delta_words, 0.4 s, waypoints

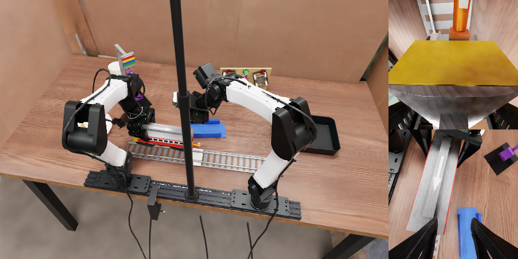R -26 720 690, -56 80 20, 2 -23 97, 41. L -170 798 684, 36 93 -3, 20 -5 98, 68. Camera 919, 0 75 66, 100 0 0

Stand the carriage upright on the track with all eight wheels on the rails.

R left 18 down 2 near 14 tipnear 8 cw 7 tipright 2 close 1 L left 9 down 36 near 15 tipnear 4 ccw 3 tipleft 3 close 41
